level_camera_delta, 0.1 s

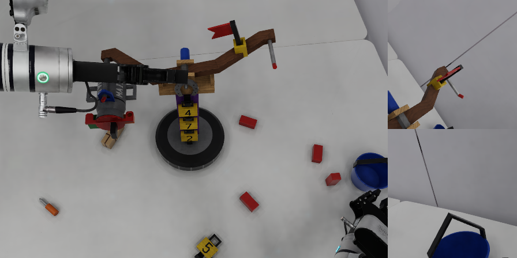R 377 736 223, 59 34 73, 71 20 -67, 19. L -30 430 309, 93 32 17, 35 -75 -56, 30. Camera 799, 0 89 46, 100 0 0

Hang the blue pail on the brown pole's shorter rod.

R526504526500500499501 L500500500500500500499
